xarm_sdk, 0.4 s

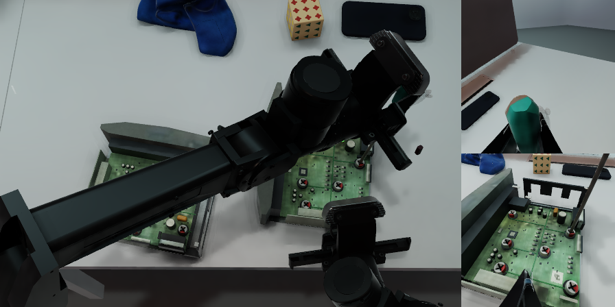R 235 -142 56, 89 13 -44, 14 -99 -1, 0. L 333 -208 259, 45 -85 -27, -89 -46 -1, 20. Camera 11 -2 847, 38 2 -93, 0 -100 -2
right.set_servo_cartesian([234.5, -142.1, 56.2, -178.5, -64.2, 6.5])
right.set_gripper_position(0)
left.set_servo_cartesian([333.3, -208.2, 258.6, -177.4, -74.2, -64.9])
left.set_gripper_position(196)

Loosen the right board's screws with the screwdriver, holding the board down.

right.set_servo_cartesian([229.2, -143.3, 46.0, -181.6, -62.1, 10.3])
left.set_servo_cartesian([335.6, -204.2, 250.2, -179.9, -72.3, -42.2])
left.set_gripper_position(0)
